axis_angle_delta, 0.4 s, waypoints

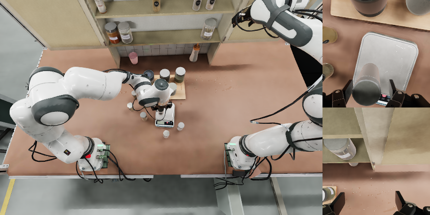R 627 -434 475, 36 1 -93, 3 -100 0, 84. L 255 28 110, 0 0 -100, 14 -99 0, 65. Camera -92 24 1048, 36 1 -93, -1 -100 -1

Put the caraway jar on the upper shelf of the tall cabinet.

right position: -0.1 0.0 0.0; rotation: -0.11 -0.79 0.61 0.1; gripper: 8.5
left position: -1.5 0.3 6.1; rotation: 0.13 -0.99 -0.06 14.6; gripper: 6.5
